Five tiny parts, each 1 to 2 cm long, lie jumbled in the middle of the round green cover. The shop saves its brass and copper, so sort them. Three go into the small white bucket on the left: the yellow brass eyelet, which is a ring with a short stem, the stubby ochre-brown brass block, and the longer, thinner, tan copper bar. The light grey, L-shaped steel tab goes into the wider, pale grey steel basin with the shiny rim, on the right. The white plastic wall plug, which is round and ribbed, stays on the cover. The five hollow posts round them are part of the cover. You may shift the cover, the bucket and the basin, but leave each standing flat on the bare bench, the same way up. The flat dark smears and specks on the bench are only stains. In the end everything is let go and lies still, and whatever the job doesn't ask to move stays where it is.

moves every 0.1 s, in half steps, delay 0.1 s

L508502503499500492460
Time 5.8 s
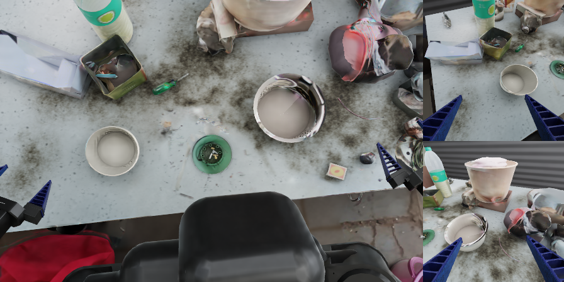C579 R603696294454526585588499547104e611650176 L403699273528558577595497467103e408658160

L514504503497498484460
L527508508495498469460
L541512511494498457460
L555516515490498447460e476526524
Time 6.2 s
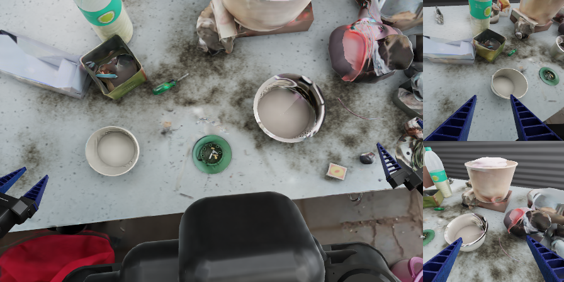C579 R603696294454526585588499547104e611650176 L409701274539553575592476469039e406660163

L567518518487498439470
L579520521485502437485
L585526519483506438500
L595528520481510444500
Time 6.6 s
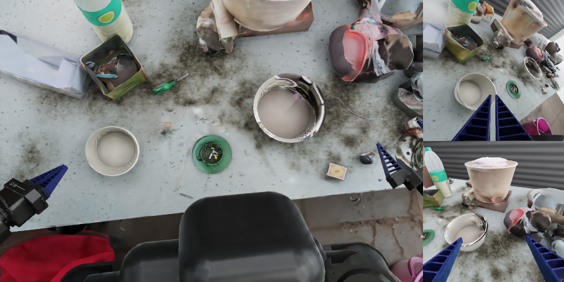C579 R603696294454526585588499547104e611650176 L423704278559540570574438473008e401665168

L601530521480512448500
L607532519479514462500
L609534519478516472500
L617534516477520488500
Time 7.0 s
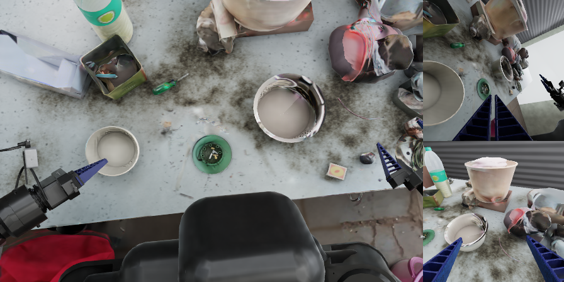C579 R603696294454526585588499547104e611650176 L447712282577527557545413480007e392669183

L617540514476520500500
L618540510477520516500
L616546508474520528500
L614546502472520542500
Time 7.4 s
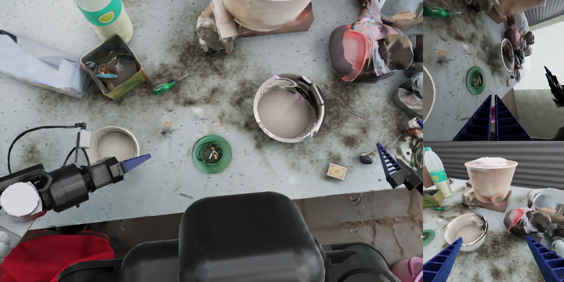C579 R603696294454526585588499547104e611650176 L471721285580544540551414492007e385666204

L610552503471518556500e512484690
L612558507468514574500e552554719
L623570516464510595500e615596781
L620580534466504616500e687594831
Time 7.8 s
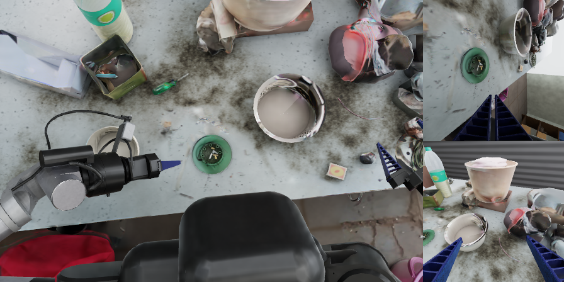C579 R603696294454526585588499547104e611650176 L487729279575564518565424500007e389667232

L614584556475498634500e767566852
L594576570486494639500e810522821
L581558567497494632500e828476754
L554532551506496601500e766450657
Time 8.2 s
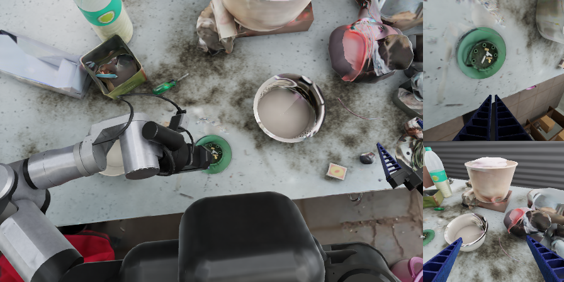C579 R603696294454526585588499547104e611650176 L503742282526596498596474509007e415678266

L530516529505498561500e669452568
L507508513500498522500
L496502506
hold
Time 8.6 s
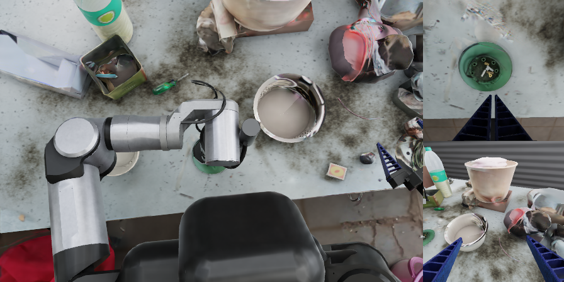C579 R603696294454526585588499547104e611650176 L507744286500600500599500510007e443672281

hold
hold
L496514506500500500514
L493530511500500500514
L491542509500500500508
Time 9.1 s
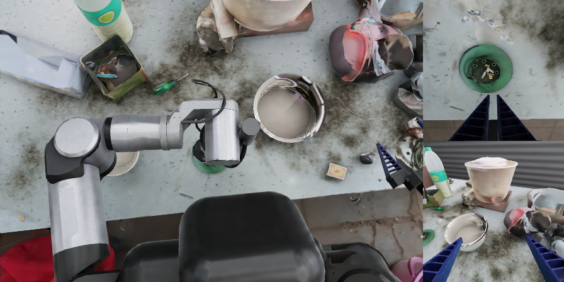C579 R603696294454526585588499547104e611650176 L506746287500600500600500510017e443673281

L491544507
L494534501498498500487
L498522500498498500487
L500512500500500500494
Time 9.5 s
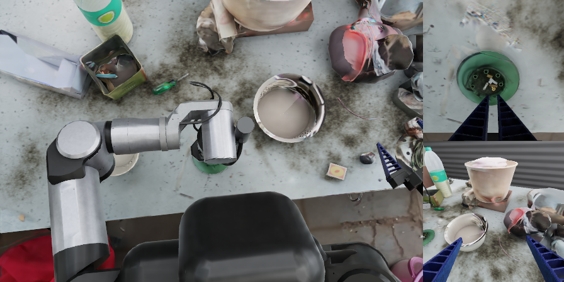C579 R603696294454526585588499547104e611650176 L505753288500600500599500511008e442676280

L500506498
hold
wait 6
L500504498
L502508498
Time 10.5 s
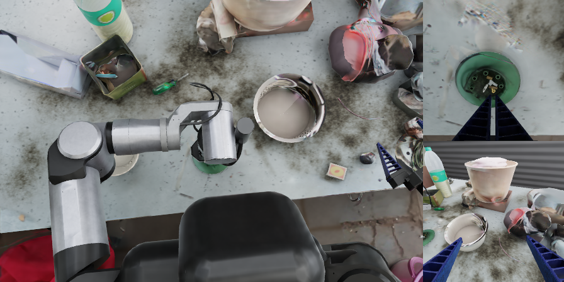C579 R603696294454526585588499547104e611650176 L505754288500600500599500511008e442677279

L500514498
L500516500
L498512500
L500508502
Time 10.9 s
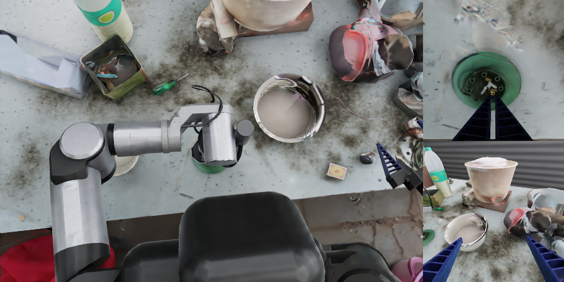C579 R603696294454526585588499547104e611650176 L505757287500600500599500510008e442678279

L498506502
L498504502
L498502502500500500495
L498502502500500500495
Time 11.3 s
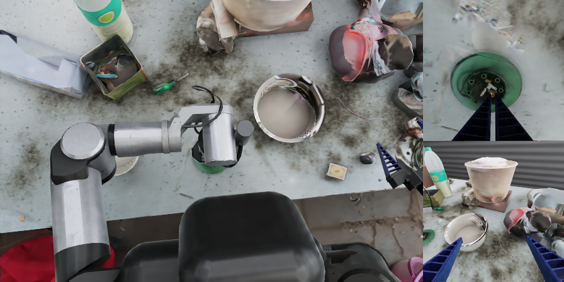C579 R603696294454526585588499547104e611650176 L506757288500600500599500510005e442678279

L496502500500500500496
hold
hold
L496502502500500502505
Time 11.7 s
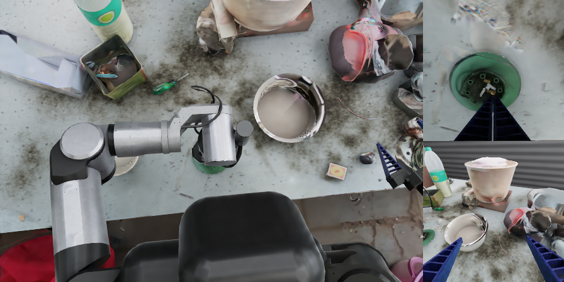C579 R603696294454526585588499547104e611650176 L506757287500600501599500510004e442678279

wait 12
L494498498
L494496496
L494480496
L498464500
L485436507
L467416507
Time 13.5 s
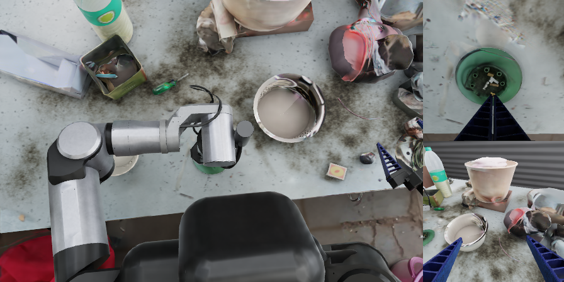C579 R603696294454526585588499547104e611650176 L503751286499600499599501510004e438675279

L435422513
L408434514
L393452511
L391466511e401456458
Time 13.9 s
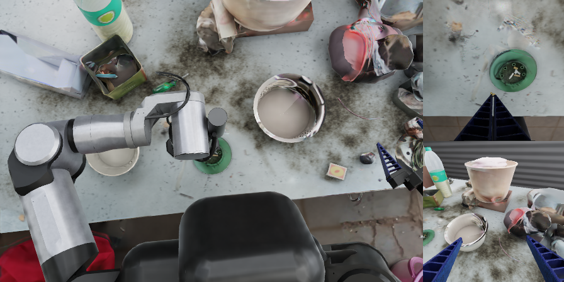C579 R603696294454526585588499547104e611650176 L485737289499600500599500510005e423666275

L387478511e404458448
L385482510
L385490508
L387494511
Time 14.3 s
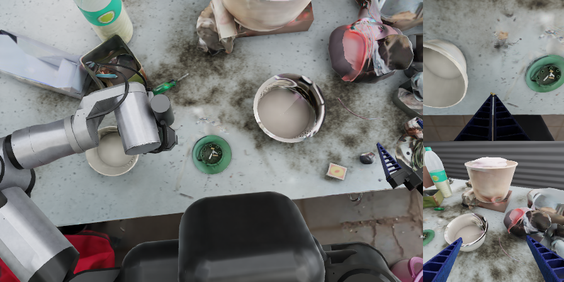C579 R603696294454526585588499547104e611650176 L460734291499600500600501510005e405659264

L399500510
L409506510
L427512508
L443514507
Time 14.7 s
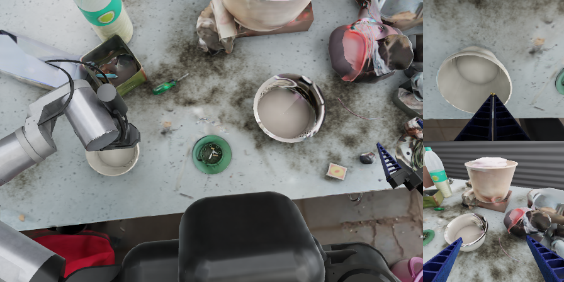C579 R603696294454526585588499547104e611650176 L441735292499600500600501510005e395656253

L465514505
L480514504
L492508501e496512496
L496502502e498510496
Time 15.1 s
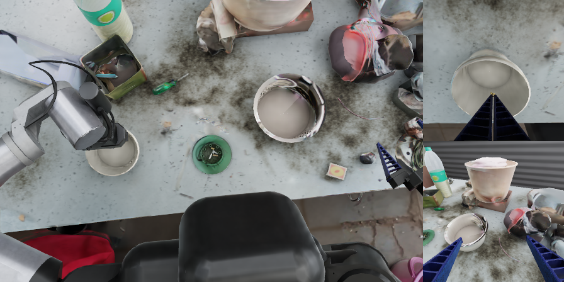C579 R603696294454526585588499547104e611650176 L436738293499600500599501510004e393656250

hold
hold
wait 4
L500516500
L498534498
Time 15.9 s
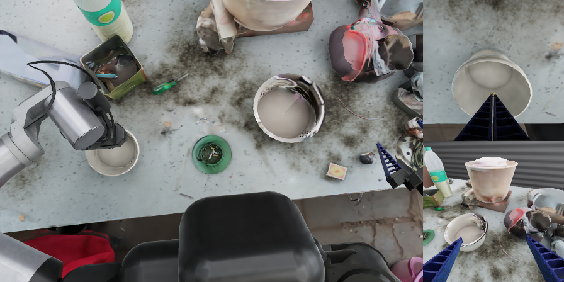C579 R603696294454526585588499547104e611650176 L436738294499600501599501510004e393658250

L499558492
L499572492
L499566492
L499554494
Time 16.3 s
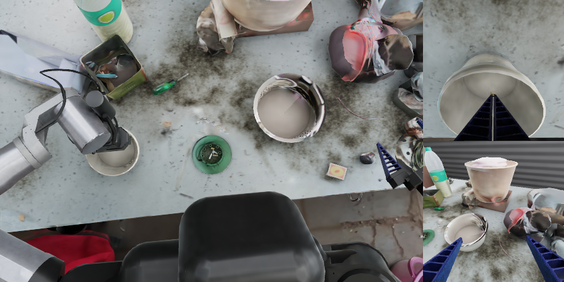C579 R603696294454526585588499547104e611650176 L436751293499600501599500510004e393662250

L500534496
L500520496
L500510500500500498514
L500506498498500500509e500512496
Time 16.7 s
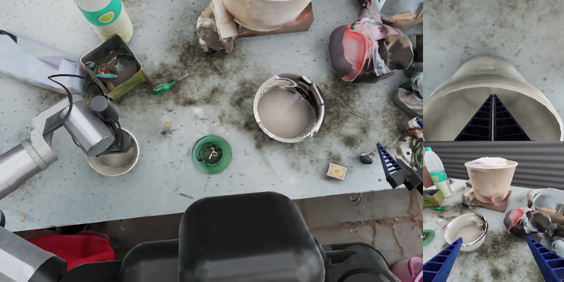C579 R603696294454526585588499547104e611650176 L436756293500600501600500510009e394666250

Le500512498
hold
hold
hold
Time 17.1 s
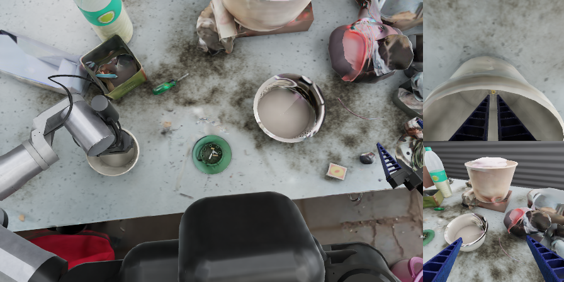C579 R603696294454526585588499547104e611650176 L436757292500600500599500510014e394666250

L502480500
L502460500
L522426506502504498500
L538404505502508498500
L572410508504514500500
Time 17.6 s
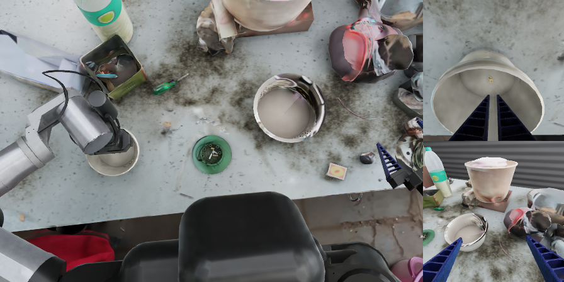C579 R603696294454526585588499547104e611650176 L438746292500600499600500509014e395663252

L598426506502518500500
L622456504502522498500e566516576
L626480509502522500500
L628504505500522500500
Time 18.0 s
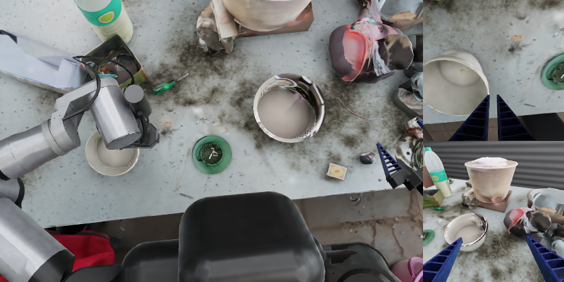C579 R603696294454526585588499547104e611650176 L463734293500600500600500493014e407664265

L624518508502520500500
L618534504500520500500
L614544504500518502500e605514545
L598550502500512502500e594512532
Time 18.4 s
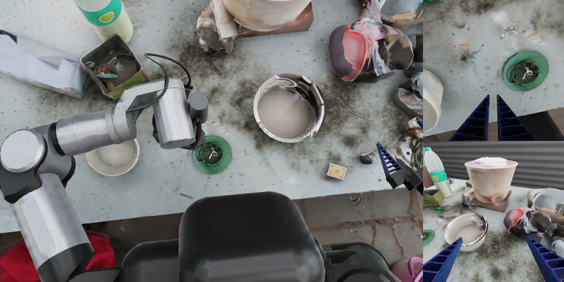C579 R603696294454526585588499547104e611650176 L489741294501600500598499479014e427669277

L582552505500508502500
L554552503
L534548503
L512536501
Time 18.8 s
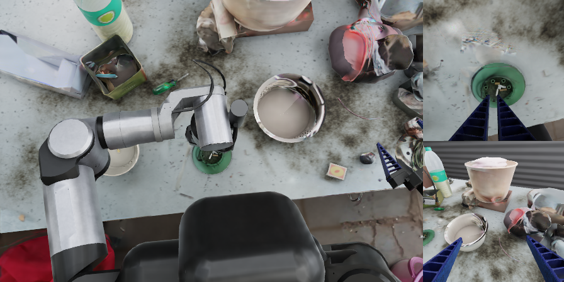C579 R603696294454526585588499547104e611650176 L502751295500600500597500475014e440673280

L502526498
L500512500
L500504498
hold
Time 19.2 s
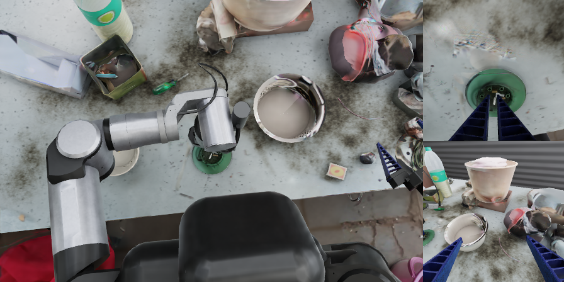C579 R603696294454526585588499547104e611650176 L502754295500600500597500475014e442675280

hold
L502506496
L502510496
L502514496
L500514498
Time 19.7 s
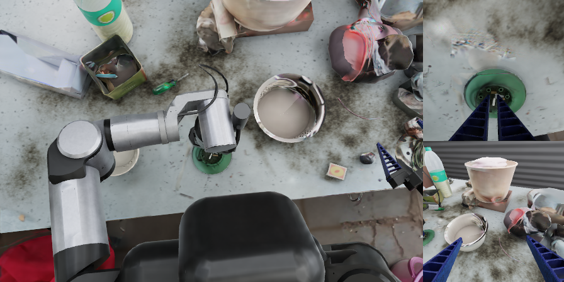C579 R603696294454526585588499547104e611650176 L502756294500600500597500475014e442676280

L500512498
L500508500
L500506500
L500504498
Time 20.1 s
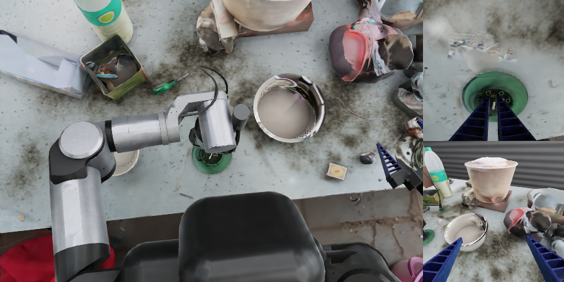C579 R603696294454526585588499547104e611650176 L502757294500600500597500475014e442677280

L500502498500500500495
L502502498500500498495
L502500498500500500495
L500500498500500500495
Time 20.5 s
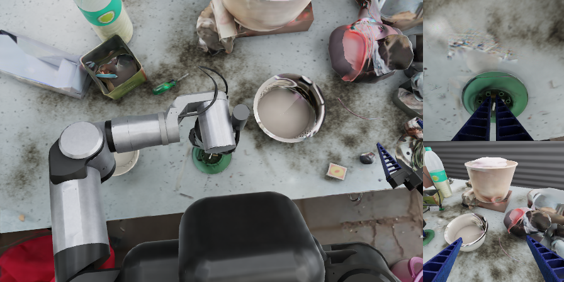C579 R603696294454526585588499547104e611650176 L502757294500600500597500475009e442677279

L500500498500500500495
L500500500500500500495
L500500500500500500505
hold
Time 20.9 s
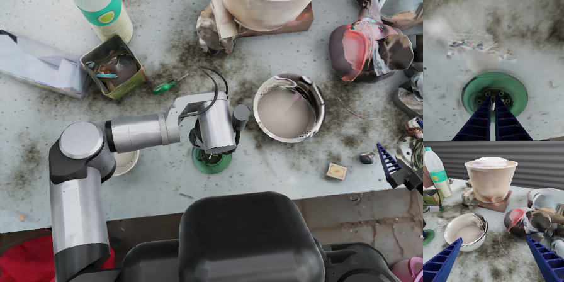C579 R603696294454526585588499547104e611650176 L503757294500600500597500475008e442677279

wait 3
L500496500
L500492500
L500476500
L500462502
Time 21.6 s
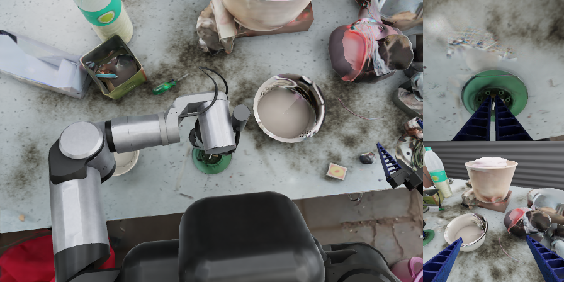C579 R603696294454526585588499547104e611650176 L502756293499600499597500476008e441676280

L484436503
L464420501
L434424500
L410438496
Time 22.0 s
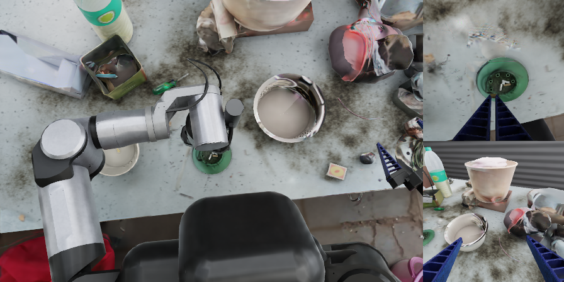C579 R603696294454526585588499547104e611650176 L494742293500600499597500476008e432669279

L394454495
L390466491e401458456
L388476491e404460446
L386484492
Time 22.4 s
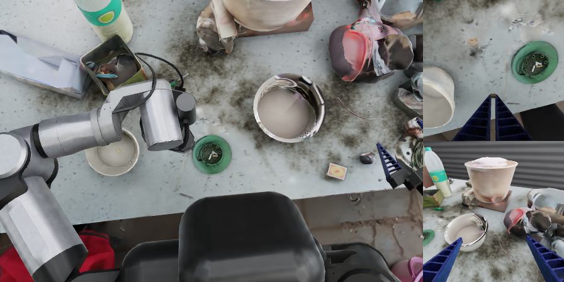C579 R603696294454526585588499547104e611650176 L473735292500600500597500476008e415662272

L388492491
L389494489
L401500490
L412506493
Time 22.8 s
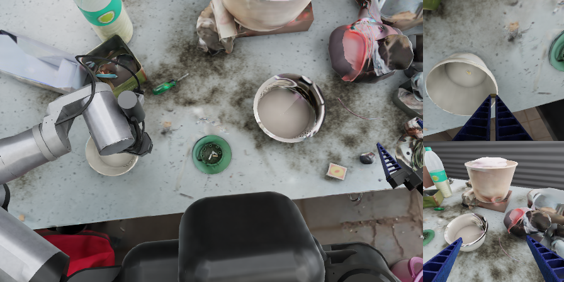C579 R603696294454526585588499547104e611650176 L447734290500600500597500475008e397656256

L430512494
L444514497
L464514499
L480514500e493512487
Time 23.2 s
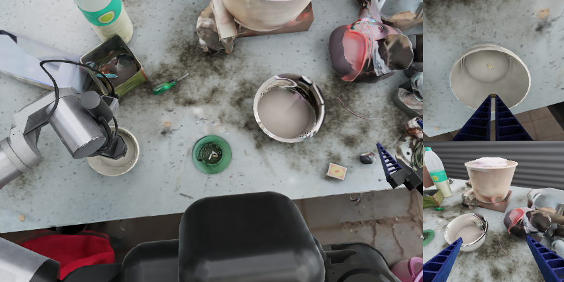C579 R603696294454526585588499547104e611650176 L435736289500600500597500475008e392654248

L492510501e497512494
hold
L500498504
L500498504
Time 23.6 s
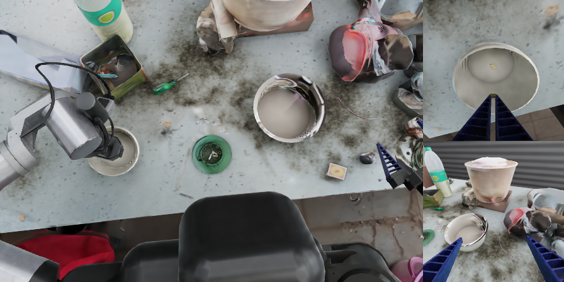C579 R603696294454526585588499547104e611650176 L434738288500600500597500475008e391655247

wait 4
L502516500
L502534500
L501558494
L499574494
L499568492
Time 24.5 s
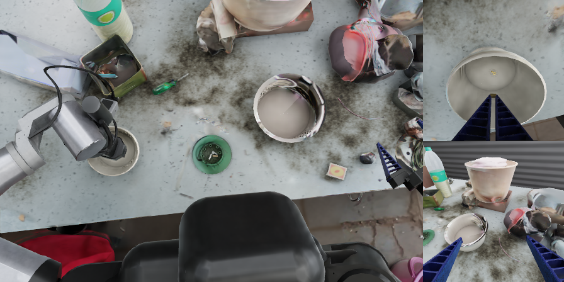C579 R603696294454526585588499547104e611650176 L435748290500600501597500475008e392659248

L499554492
L498534496
L498520496
L498510498500500500514e500514496
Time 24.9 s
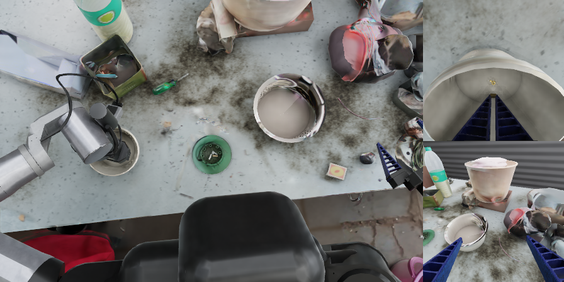C579 R603696294454526585588499547104e611650176 L434756289500600500597500475008e392664248

L498508496500500500511e499514494
L500504496498500500505
hold
hold
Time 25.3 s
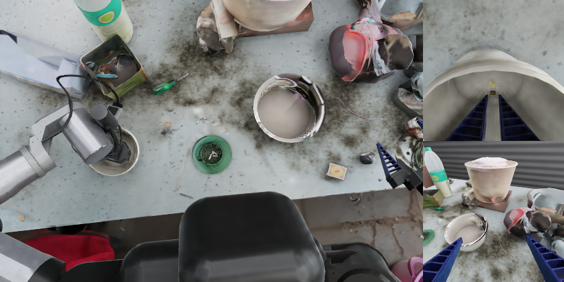C579 R603696294454526585588499547104e611650176 L434757289500600500597500475019e392666248

hold
hold
R492502501499500508460 L498484498
R486506501498502518460 L498468500
R470512503495502536460 L496440504
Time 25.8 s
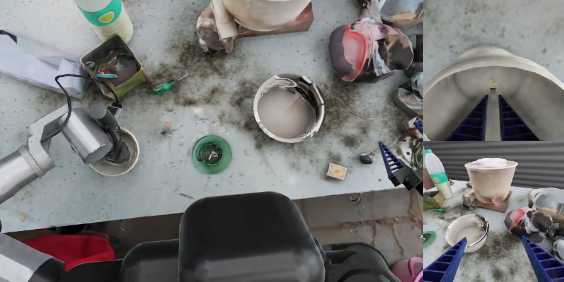C579 R602696294453524585588504547071e611652177 L434754288500600499597500475019e392663247

R457516504494502548460 L496420502
R441522505491500559460 L494414503
R431526504488500567468 L492418503
R419532503484494569484 L494434503
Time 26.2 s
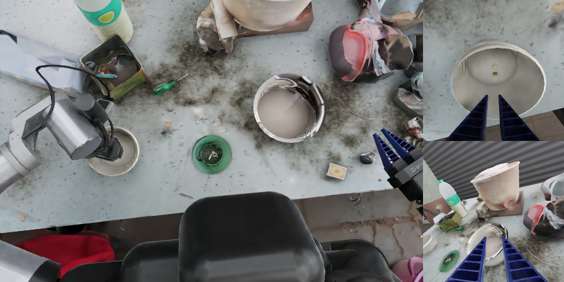C579 R591700295448508585578544544015e614660179 L433737288500600499597500475019e390656246

R411534505480490571495 L496446504e497484492
R401538504477486564500 L496462500e497492492
R396540501475482556500 L496476500
R392542501472478544500 L498490498
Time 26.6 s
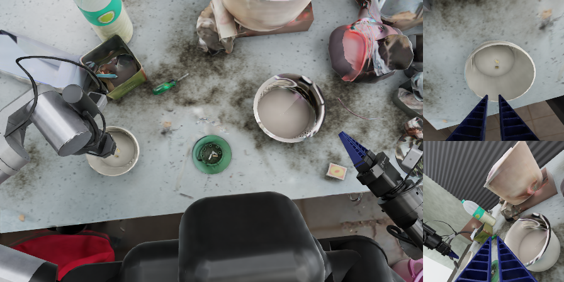C579 R570708296439495579544581539011e618670187 L432729288500600500597500475019e390653244

R388548499469474534500
R386552496465474515500
R386554494462472501500
R384554490459474485500
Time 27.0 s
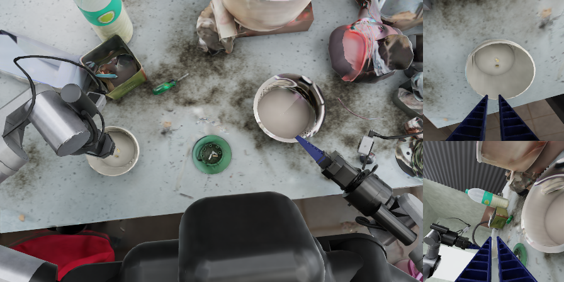C579 R547719295426506567526594521011e624673203 L432728288500600500597500475019e390653244

R386560490454476470500
R387556484449480458500
R393558483448484447500
R399558479447488435500
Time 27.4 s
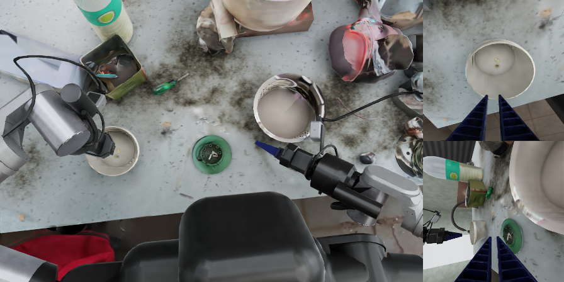C579 R526731294425544549548588494011e628668231 L432728288500600500597500475019e390653244

R404580478437492414500e389526772
R401592464427490395500e312552799
R399600437420484379500e231550807
R414588427424480375500e190524771 Le500488498
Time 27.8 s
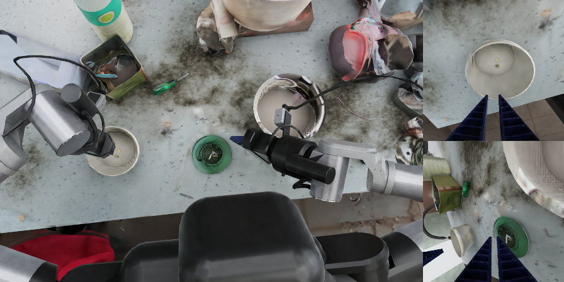C579 R513741298441572537564570468011e616673258 L432728288500600500597500475019e390652244

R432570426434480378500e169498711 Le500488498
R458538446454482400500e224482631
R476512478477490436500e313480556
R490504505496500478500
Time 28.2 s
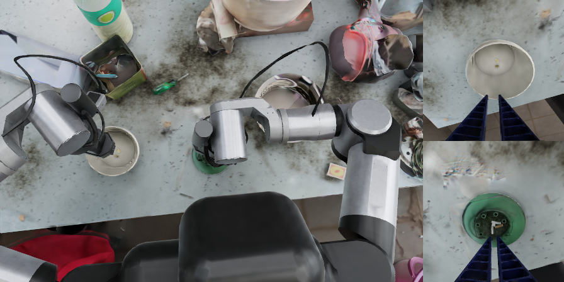C579 R500753287498600500591502460011e573677290 L432728289500600500597500475019e390651244

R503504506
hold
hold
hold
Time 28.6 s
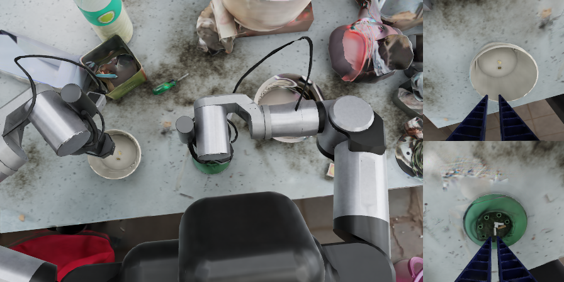C579 R501753288500600500591500459011e566676291 L432728288500600500597500475019e390651244

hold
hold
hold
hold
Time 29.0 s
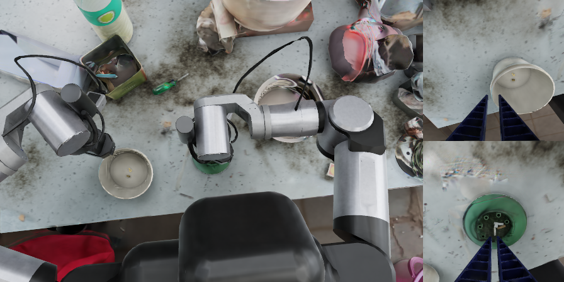C579 R501753288500600500591500459011e566676291 L432728288500600500597500475019e390651244

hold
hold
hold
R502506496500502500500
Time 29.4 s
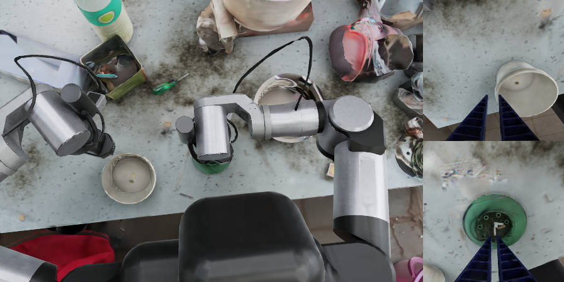C579 R501753288500600500591500459011e566676291 L432728288500600500597500475019e390651244

R502512494
R502518494
R500520498
R498516498
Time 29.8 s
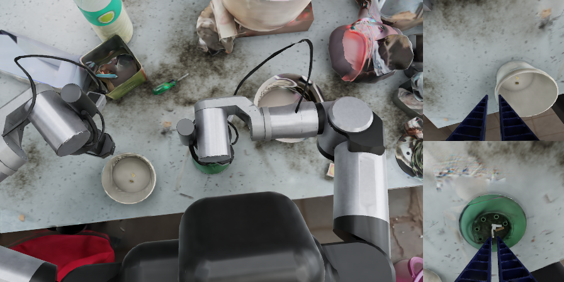C579 R502756287501600500591500458011e566677290 L432728288500600500597500475019e390651244

R498512500
R498508500
R500506500
R498502500500502502495
